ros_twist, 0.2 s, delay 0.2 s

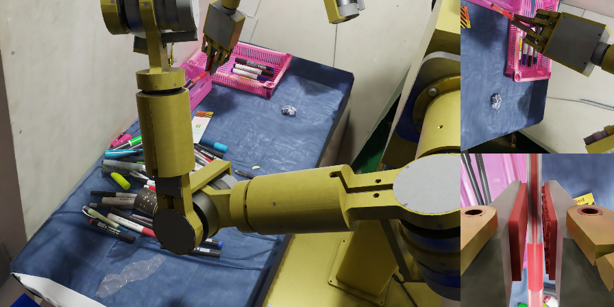R 592 -129 141, 26 2 -96, -94 22 -25, 8. L 530 135 409, 28 -74 -61, 11 -61 79, 82. Camera 119 747 865, 29 -61 -74, -91 -43 0

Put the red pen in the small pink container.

right_twist: {linear: {x: 0.051, y: -0.003, z: -0.032}, angular: {x: 0.02, y: -0.02, z: 0.03}}
right_gripper: {position: 0.005}
left_twist: {linear: {x: 0.000, y: 0.000, z: 0.000}, angular: {x: 0.00, y: 0.00, z: 0.00}}
left_gripper: {position: 0.083}
